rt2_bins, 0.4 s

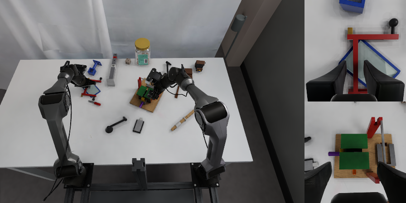R 404 -52 129, 21 47 -86, 91 -42 -2, 79. L 504 351 24, 26 -4 -96, -15 -99 0, 31. Camera -142 -38 951, 50 -1 -87, -1 -100 1

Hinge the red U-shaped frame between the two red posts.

0 128 128 129 128 128 128 51 128 128 129 128 127 128 177
